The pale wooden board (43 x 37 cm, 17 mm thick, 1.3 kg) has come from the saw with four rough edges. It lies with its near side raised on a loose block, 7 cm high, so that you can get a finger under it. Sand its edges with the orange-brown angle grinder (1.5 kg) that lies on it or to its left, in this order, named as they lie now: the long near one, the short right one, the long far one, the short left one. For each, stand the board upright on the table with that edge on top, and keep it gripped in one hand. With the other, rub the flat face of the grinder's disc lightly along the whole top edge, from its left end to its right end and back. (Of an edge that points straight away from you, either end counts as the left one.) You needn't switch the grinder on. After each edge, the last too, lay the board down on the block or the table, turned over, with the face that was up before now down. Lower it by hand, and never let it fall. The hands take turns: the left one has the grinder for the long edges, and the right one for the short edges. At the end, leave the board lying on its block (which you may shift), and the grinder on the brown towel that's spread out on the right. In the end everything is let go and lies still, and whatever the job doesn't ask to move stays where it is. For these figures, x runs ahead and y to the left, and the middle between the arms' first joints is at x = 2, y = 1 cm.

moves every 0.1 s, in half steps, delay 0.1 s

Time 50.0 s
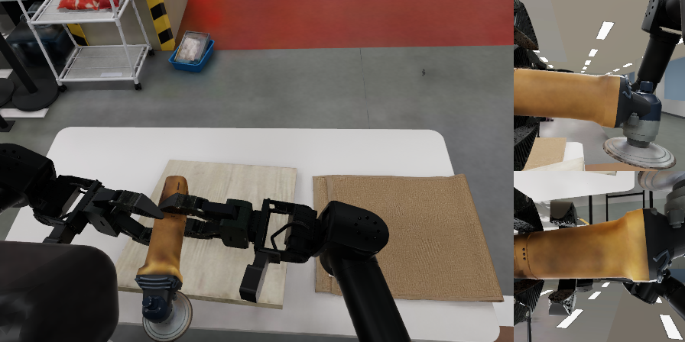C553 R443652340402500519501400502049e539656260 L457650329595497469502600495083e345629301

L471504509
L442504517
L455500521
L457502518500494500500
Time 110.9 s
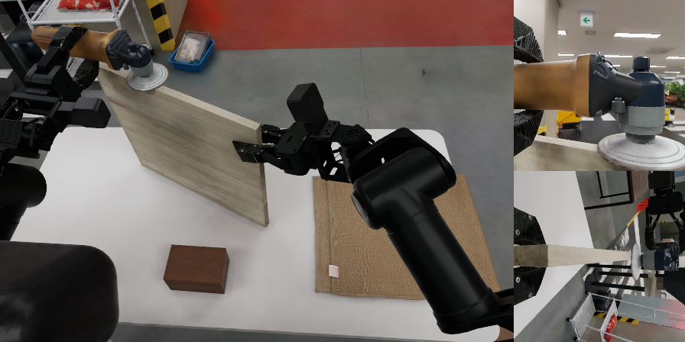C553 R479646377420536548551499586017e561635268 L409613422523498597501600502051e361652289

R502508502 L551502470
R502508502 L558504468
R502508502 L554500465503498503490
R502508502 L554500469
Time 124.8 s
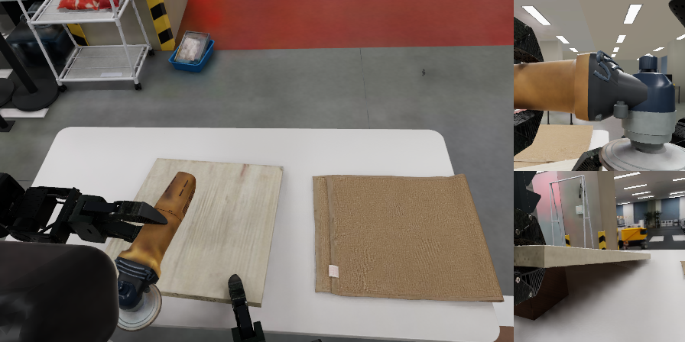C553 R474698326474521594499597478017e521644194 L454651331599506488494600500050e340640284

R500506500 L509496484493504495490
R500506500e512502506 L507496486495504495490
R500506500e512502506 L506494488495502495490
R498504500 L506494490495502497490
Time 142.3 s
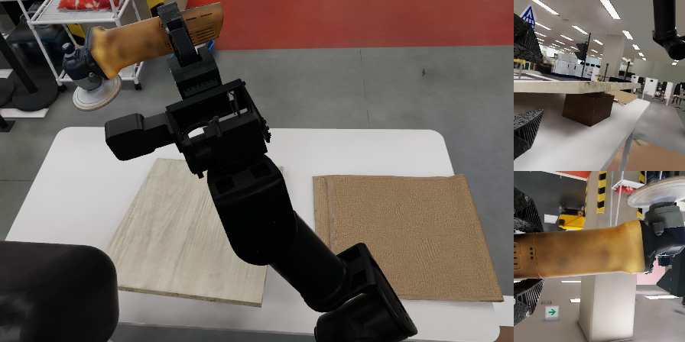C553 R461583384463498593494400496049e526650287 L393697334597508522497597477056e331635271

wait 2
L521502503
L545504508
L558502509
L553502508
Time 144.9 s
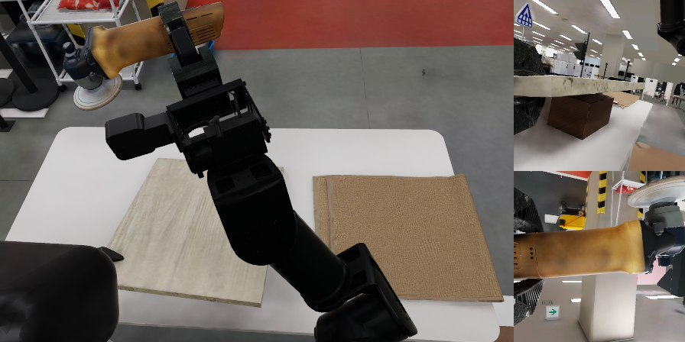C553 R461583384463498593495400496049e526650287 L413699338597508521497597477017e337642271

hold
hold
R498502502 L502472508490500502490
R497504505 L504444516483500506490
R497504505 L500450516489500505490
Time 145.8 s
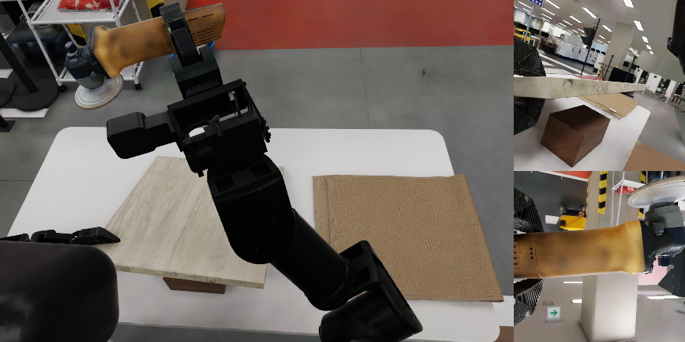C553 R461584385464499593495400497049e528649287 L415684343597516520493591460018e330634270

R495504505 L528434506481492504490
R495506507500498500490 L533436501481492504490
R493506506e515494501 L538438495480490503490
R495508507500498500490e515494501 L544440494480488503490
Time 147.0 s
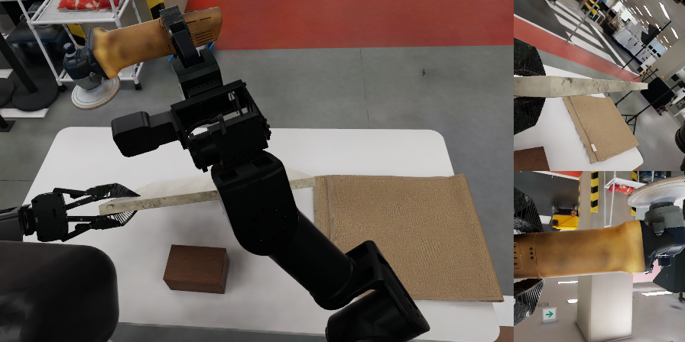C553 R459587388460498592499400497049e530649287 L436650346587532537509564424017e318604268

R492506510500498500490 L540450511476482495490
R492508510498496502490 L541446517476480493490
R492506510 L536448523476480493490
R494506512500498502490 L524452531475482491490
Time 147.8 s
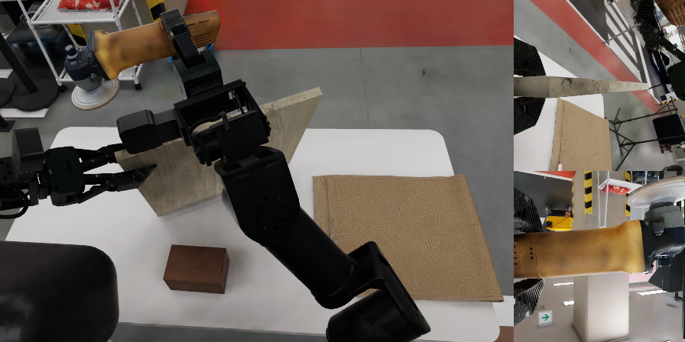C553 R457591392457498590501400498049e530649287 L444635359580539546537530412017e326620279

R497502507 L483484541488498491490e514516515
R495502507 L473488551483498489490
R495504507500498502490 L470490556483498488490
R495502503e511494502 L481492535490498492490
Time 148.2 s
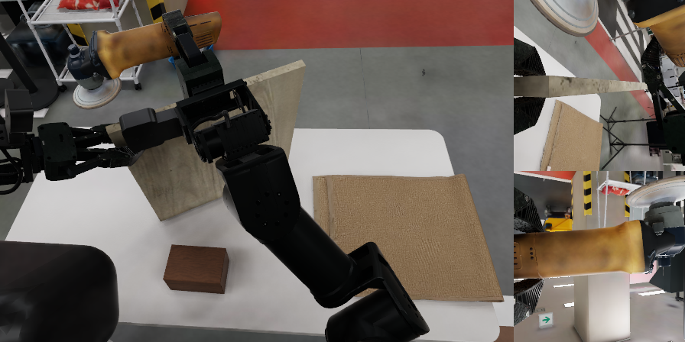C553 R457592393457498590502400499049e530649287 L440633369581539543540516410017e329623283

R497502503e511494502 L484496528492498494490
R497502503 L482498529492500492490
R495500503502496500490 L480500529492500492490
R495500503 L481504525493498495490
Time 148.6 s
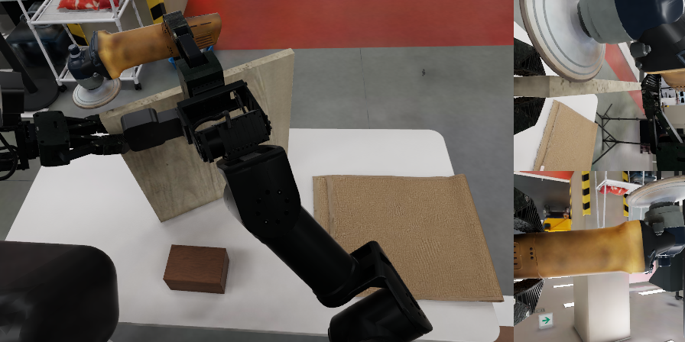C553 R456593394456498590503400499049e531648287 L436633374583538541541508409017e330623285

L484506520493498497490
R501496504 L486506518495498497490
R501496504 L487508515495498497490
R500496502 L487510515495498497490
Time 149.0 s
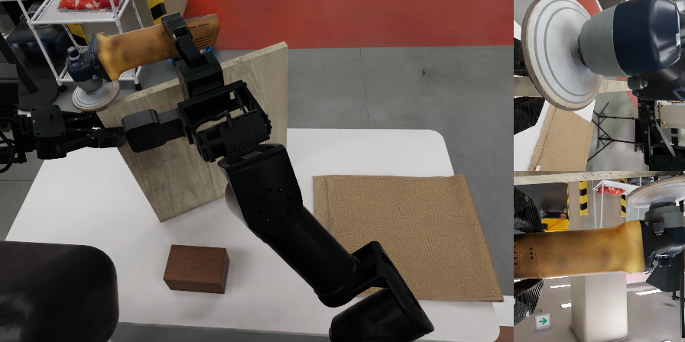C553 R456594394455498589503400499049e531648287 L434632378584536540541504409017e331624286

R498496502 L487510515493498497490
R498496502500500502490 L487510513494498499490
R498496502 L490512509
R498496500 L493512504
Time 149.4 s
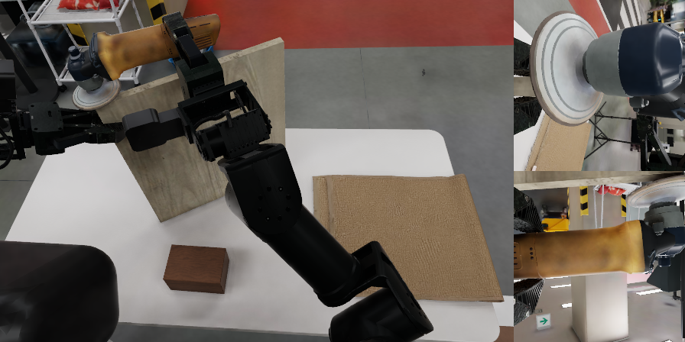C553 R456594395456498590503400499049e531648287 L433632380585535539541501409017e331624287

L495510503
L495510503
L494512501
L494512501
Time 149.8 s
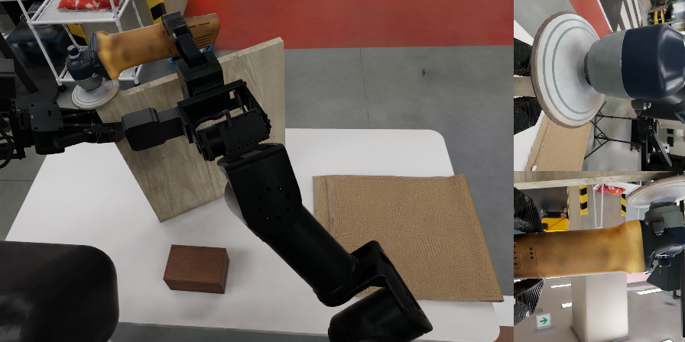C553 R456594395456497590504400499049e531648287 L433632380585535539541501409017e331624287

L494510501
L494510501
R504504499 L494510501
R506510501500498500490 L494510501
R510514500 L494512501
R513516501500498500490 L494512501
R508518500 L494510501
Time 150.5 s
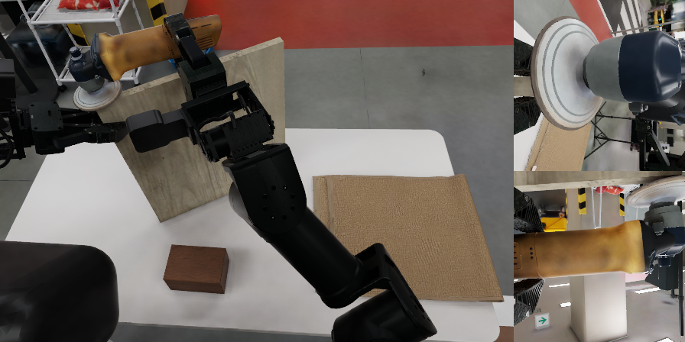C553 R457594395454497589504400498049e532648286 L433632380585535539541501409017e331624287

R504520501 L494510501
R502516502 L494510501
R502514500 L494510501
R500518500 L494510501
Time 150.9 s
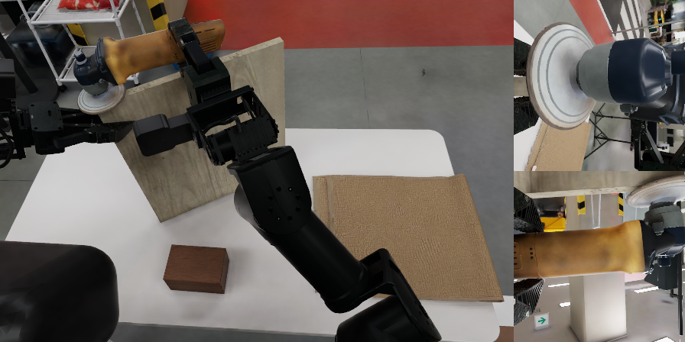C553 R457597395454496589505400498049e533649284 L433632380585535539541501409017e331624287

R500516500 L494512501
R500516498 L494510501
R498520498 L494510501
R498518498 L494512501
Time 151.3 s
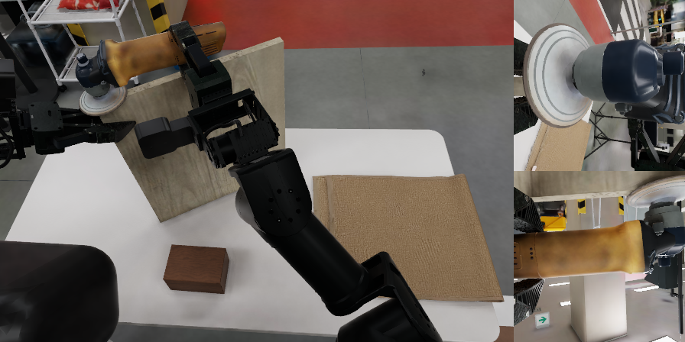C553 R458598395454495589505400497049e533650283 L433632380585535539541501409017e331624287

R500500500500500500490 L494510501
L494510501
L494510501
L494510501
R498504498 L494512501
R498506498495500497490 L494510501
R518506508497500495490 L494510501
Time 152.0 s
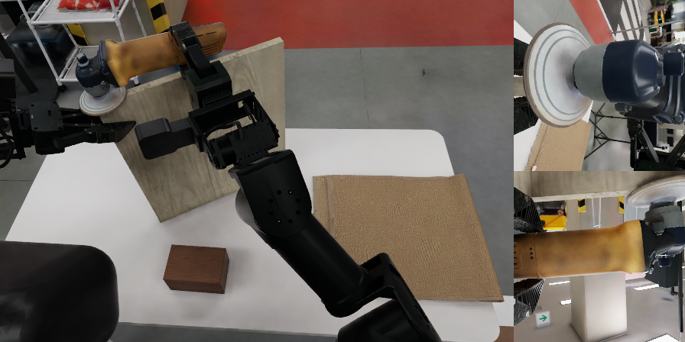C553 R458598395454495589506400498049e534650283 L433632380585535539541501409017e331624287

R539506516501500494490 L494510501
R564508528502502491490 L494510501
R578510537502504489490 L494512501
R567510532500506492490 L494510501
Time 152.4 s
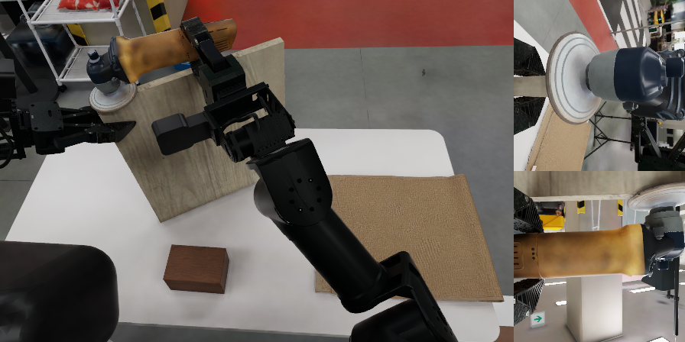C553 R464598397452496588502400496049e539647282 L433632380585535539541501409017e331624287

R564512530498506492490 L492510502
R564510530500502492490 L492510502
R562510531500504492490 L492510502
R571512533499506496490 L492510502
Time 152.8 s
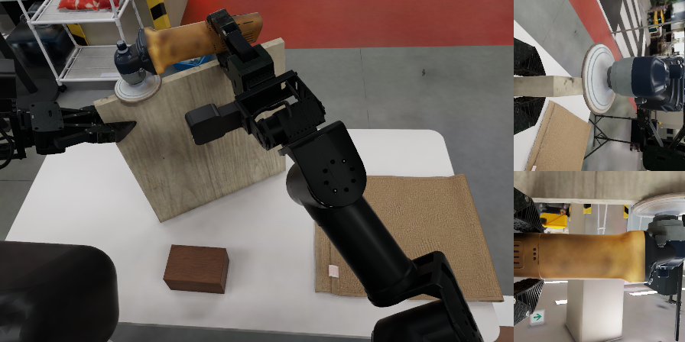C553 R475598403453497588497400495049e545643281 L433632380585535539541501409017e331624287

R569510531 L492510502
R564510528 L492510502
R568508529 L490512502
R571508531496502501490 L488512501
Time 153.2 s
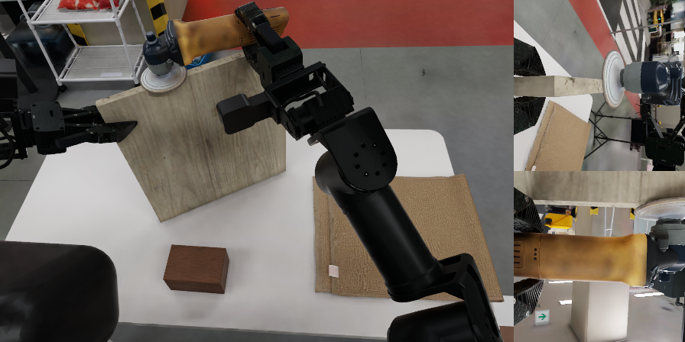C553 R485599408453497588496400495049e550640281 L433632380585535539541501409017e331624287

R566506530 L490510502
R569504531 L492510502
R568504529 L492510502
R565504526 L492510502
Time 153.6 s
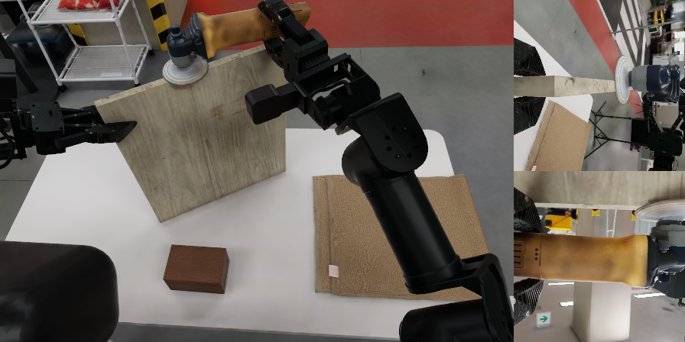C553 R496600413453498588497400496049e553636281 L433632380585535539541501409017e331624287

R570504529 L492510502
R571504531498502502490 L492510502
R566504528 L492510502
R570504527 L492510502
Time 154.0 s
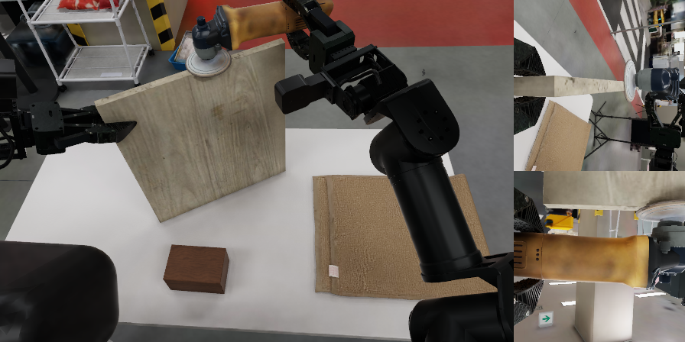C553 R507600418453498588497400496049e556632282 L433632380585535539541501409017e331624287

R572502529 L492510502
R567504526 L492510502
R566506528 L492510502
R566506530497500503490 L492510502
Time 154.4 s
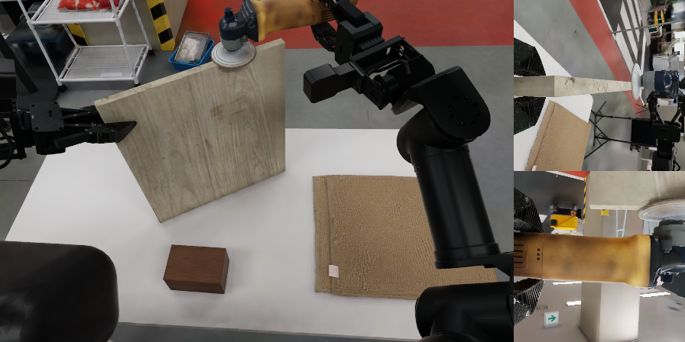C553 R518600423454497589498400495048e557627285 L433632380585535539541501409017e331624287

R565506526 L492510502
R569506525 L494510501
R568506527 L494510501
R563506524 L494510501
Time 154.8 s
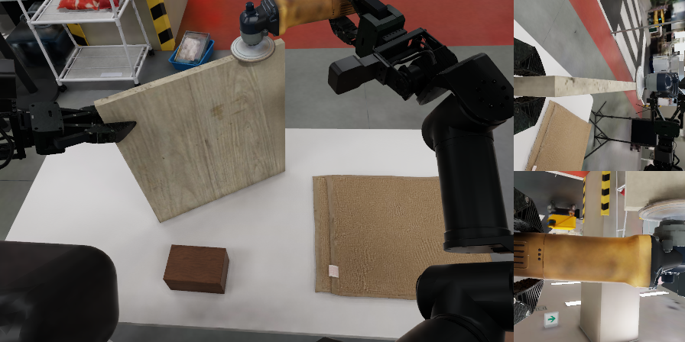C553 R528600428452497588498400496048e557622290 L433632380585535539541501409017e331624287

R558508521497506503490 L494510501
R552508519 L494508501
R524506505 L494508501
R495504489 L494508501
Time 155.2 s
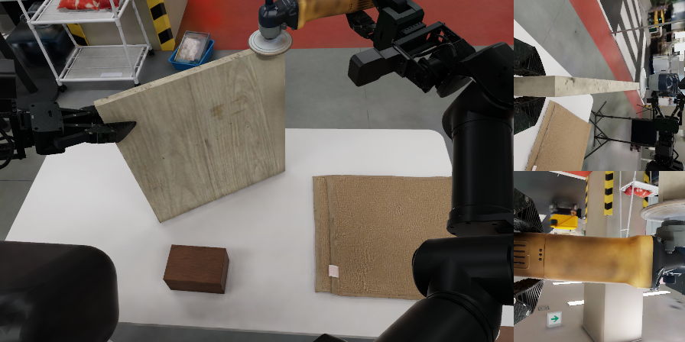C553 R537601432454497589499400496048e555617294 L433632380585535539541501409017e331624287

R457502473 L494508501
R432502464 L496508501
R442502470500494500490 L496508501
R449504473 L496508501
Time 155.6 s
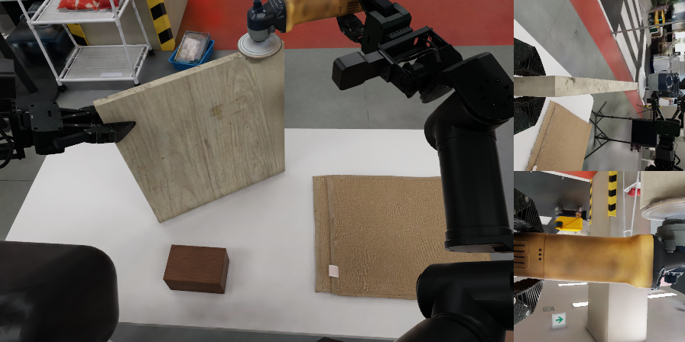C553 R529600428455498590498400496048e557623289 L432633380585535539542501409017e331624287

R446504471 L496508501
R446502471 L496508501
R442502470 L498508500
R444502470500498500490 L498508500
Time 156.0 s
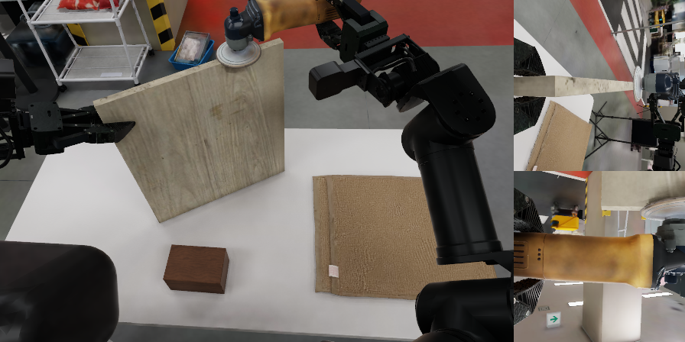C553 R520600424455498589498400496048e557628285 L432633380585536539542501409017e331624287

R449502473 L498508500
R442504470 L498508500
R442504470498500498490 L498508500
R444504472e484526491 L498508500
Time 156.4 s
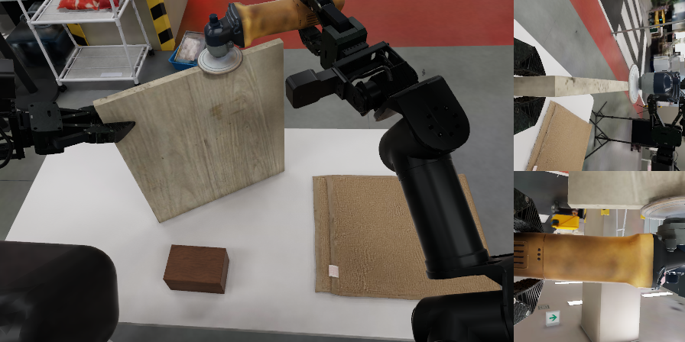C553 R510600419456497590497400496048e556632282 L432633380585536539542501409017e331624287

R440504471e482528494 L498508500
R440504471 L498508500
R447504473 L498508500
R440506471 L498508500
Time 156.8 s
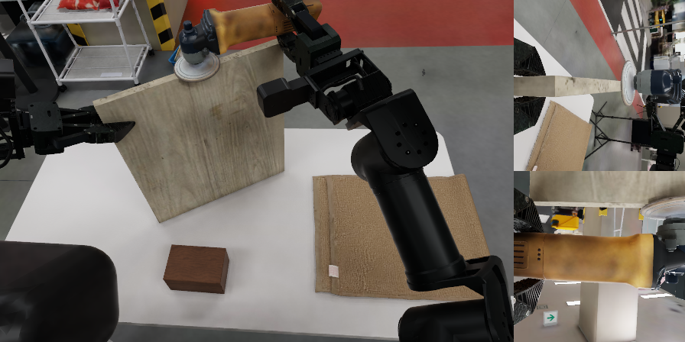C553 R499599414455497589497400495048e552637281 L432633380585536539542501409017e331624287

R440508471 L498508500
R442508472 L498508500
R436506470498496498490 L498508500
R438506469 L498508500
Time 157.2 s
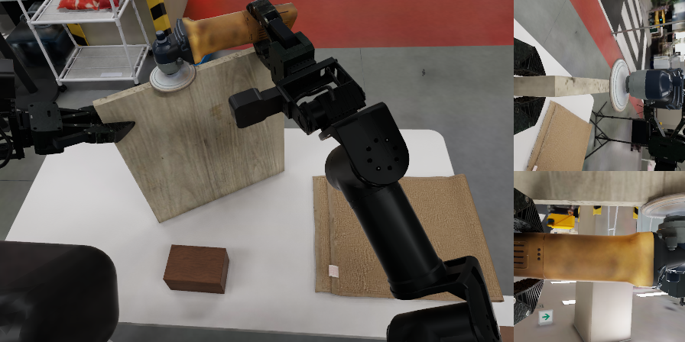C553 R489598409456497590497400495048e549640281 L432633380585536539542501409017e331624287

R440508471 L498508500
R436510470500494498490 L498508500
R438508471 L498508500
R440512473 L500508500
